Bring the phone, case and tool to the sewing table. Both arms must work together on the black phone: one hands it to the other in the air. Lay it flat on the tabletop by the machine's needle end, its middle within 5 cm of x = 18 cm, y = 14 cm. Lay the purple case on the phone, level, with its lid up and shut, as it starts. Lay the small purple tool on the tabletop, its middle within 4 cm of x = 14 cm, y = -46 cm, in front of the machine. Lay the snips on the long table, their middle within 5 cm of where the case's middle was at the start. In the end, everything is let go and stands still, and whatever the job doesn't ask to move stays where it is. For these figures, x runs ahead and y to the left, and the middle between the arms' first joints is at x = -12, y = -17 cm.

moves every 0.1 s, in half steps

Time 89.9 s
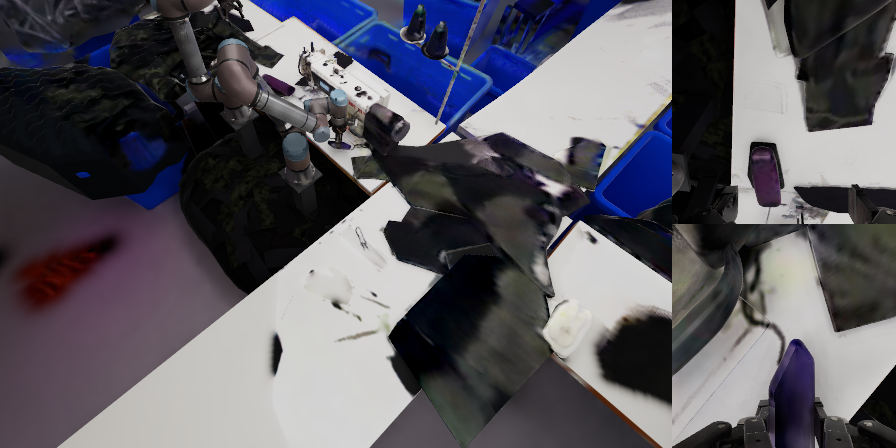C563 R496832534500600500487500401037 L355777706545582464561501579088

R499536499
R499530499
R499522499501500501523
R499514499501500501523
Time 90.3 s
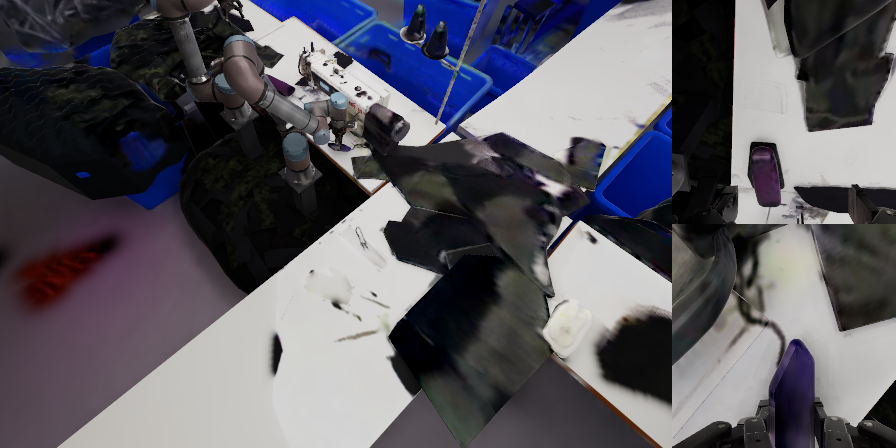C563 R496836534500600500487500401037 L355777706545582464561501579088

R500508500501500501523
R500504500500502500523
R500494500500502500540
R500484500500502500534
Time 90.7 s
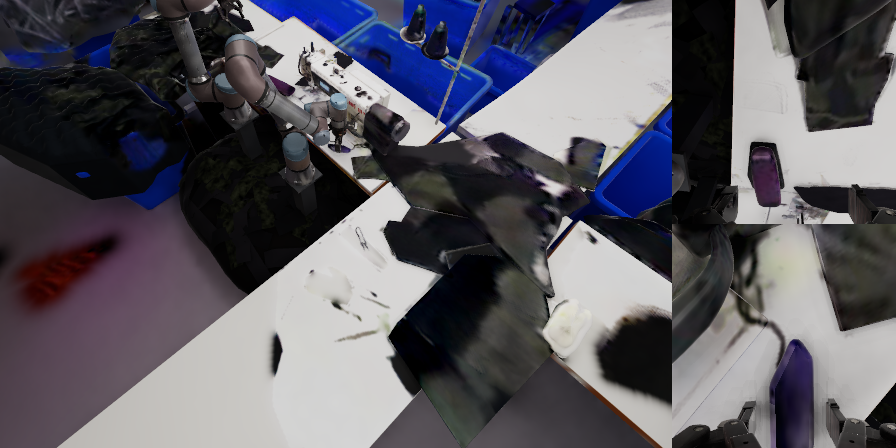C563 R496837534500600500487500401060 L355777706545582464561501579088

R500474500500500500528
R503464500500500500528
R503458500500500500517
R503454500
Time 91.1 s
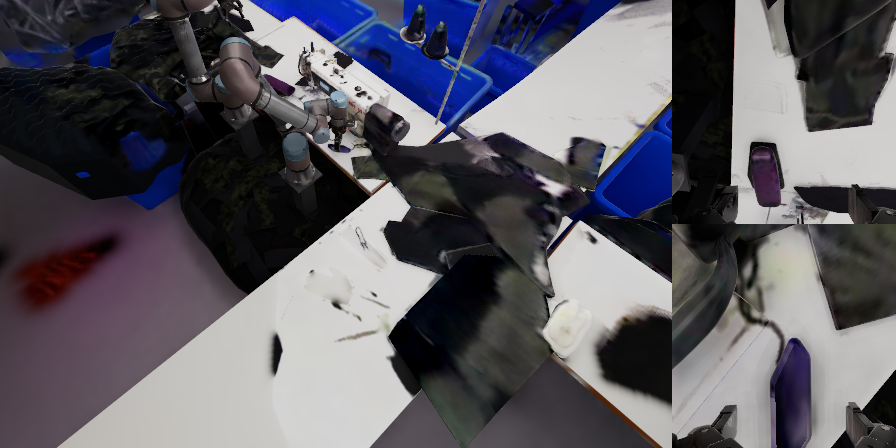C563 R496834534500600500486500401087 L355777706545582464561501579088

R503452500
R503452500
R503452500
R501452499
